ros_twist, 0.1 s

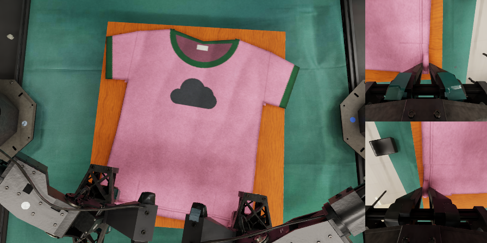R -228 -103 108, 4 7 -100, 99 -16 3, 11. L -184 155 110, 1 -8 -100, -99 15 -2, 11. Camera -142 -4 782, 19 2 -98, 1 -100 -2

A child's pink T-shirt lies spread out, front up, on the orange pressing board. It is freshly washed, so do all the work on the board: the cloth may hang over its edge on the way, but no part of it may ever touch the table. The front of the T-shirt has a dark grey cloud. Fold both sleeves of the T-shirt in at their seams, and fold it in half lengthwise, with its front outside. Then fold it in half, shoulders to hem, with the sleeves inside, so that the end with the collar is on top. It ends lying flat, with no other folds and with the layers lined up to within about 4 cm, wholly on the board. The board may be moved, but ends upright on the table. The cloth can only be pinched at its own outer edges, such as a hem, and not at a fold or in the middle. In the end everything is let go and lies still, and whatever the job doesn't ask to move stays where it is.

right_twist: {linear: {x: 0.013, y: -0.030, z: 0.288}, angular: {x: 0.07, y: 0.07, z: 0.19}}
right_gripper: {position: 0.000}
left_twist: {linear: {x: -0.020, y: -0.005, z: 0.282}, angular: {x: -0.06, y: 0.09, z: 0.20}}
left_gripper: {position: 0.000}
